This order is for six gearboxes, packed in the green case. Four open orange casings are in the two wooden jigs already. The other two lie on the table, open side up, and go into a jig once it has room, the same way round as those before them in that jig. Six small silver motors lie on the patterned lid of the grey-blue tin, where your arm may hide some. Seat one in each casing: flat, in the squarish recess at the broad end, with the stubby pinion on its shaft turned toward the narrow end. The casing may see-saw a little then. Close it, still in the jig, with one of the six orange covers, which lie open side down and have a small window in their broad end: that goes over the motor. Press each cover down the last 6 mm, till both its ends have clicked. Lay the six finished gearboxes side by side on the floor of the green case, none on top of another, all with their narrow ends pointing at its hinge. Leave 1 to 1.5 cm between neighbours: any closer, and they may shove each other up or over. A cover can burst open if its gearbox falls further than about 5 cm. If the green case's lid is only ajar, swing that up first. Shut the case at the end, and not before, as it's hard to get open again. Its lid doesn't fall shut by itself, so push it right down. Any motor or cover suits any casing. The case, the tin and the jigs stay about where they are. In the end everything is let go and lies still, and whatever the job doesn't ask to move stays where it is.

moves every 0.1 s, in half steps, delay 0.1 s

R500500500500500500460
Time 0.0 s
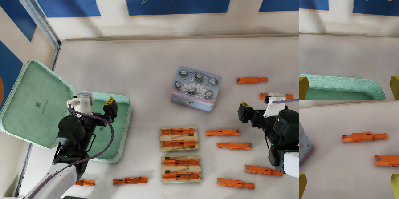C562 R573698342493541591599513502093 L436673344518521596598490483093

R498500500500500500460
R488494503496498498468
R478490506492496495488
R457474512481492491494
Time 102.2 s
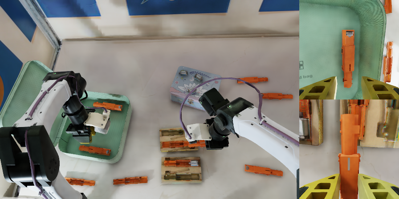C562 R523704304481598496495503600018 L427693312514591462483464408026

R402462432506520502490
R416462451508520503490
R442468479510520505490
R458472499510518505490
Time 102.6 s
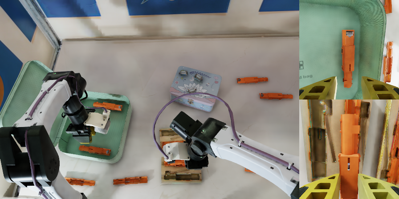C562 R510703291484599494497505600018 L427693312514591462483464408026

R473486514511514507490
R478496520511510507490
R479504518511506507490
R487514513508504503490
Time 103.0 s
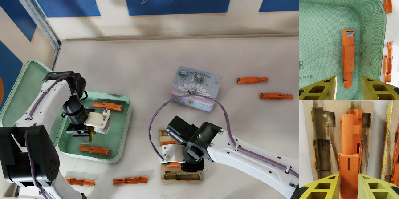C562 R508703291482598497502503600018 L427693312514591462483464408026

R491512509506504502490
R491506507506504502490
R491500507506504502490
R491498507506502502490
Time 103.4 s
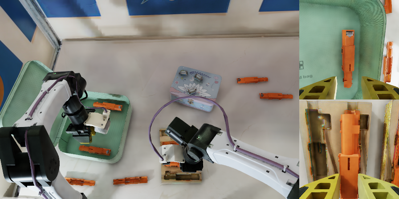C562 R508705292482598498503503600018 L427693312514591462483464408026

R493496507
R492496505
R494496504
R496496504
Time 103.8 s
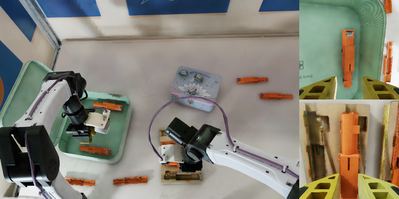C562 R507705292482598499503501600018 L427693312514591462483464408026

R498496504
R498496502
R498496502
R498496502
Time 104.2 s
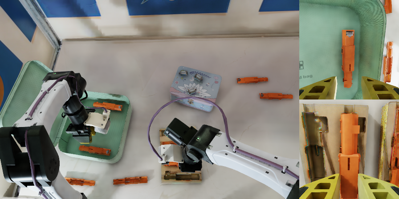C562 R507705292482598500504501600018 L427693312514591462483464408026

R498496500
R498496500
R498496500
R498496502
R498496500
R498496500
hold
hold
R498496502
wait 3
R498498502
R496498502
R494498502
R492500503500500502490
R490502503500498504490
R494504500
R494506500
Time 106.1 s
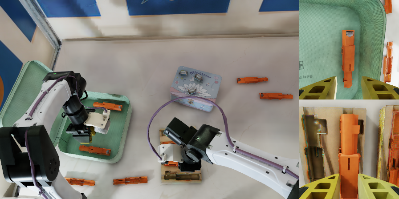C562 R506705293481598501503500600018 L427693312514591462483464408026

R496506500
R498508498
R500512498
R500516498
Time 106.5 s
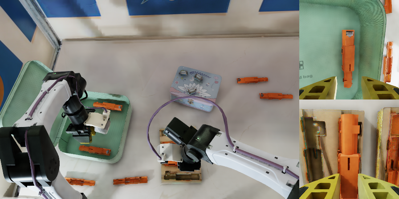C562 R506705293480598502503499600018 L427693312514591462483464408026

R502520496
R504524494
R507530491496500494490
R513534487493500493490
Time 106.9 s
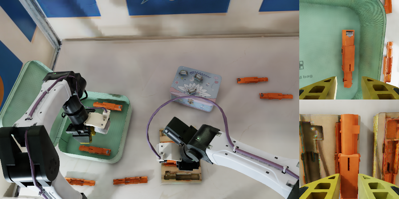C562 R504704294478598503503498600018 L427693312514591462483464408026

R524546480491500487490
R534556473489500483490
R544564470486500477490
R549570466484500475490
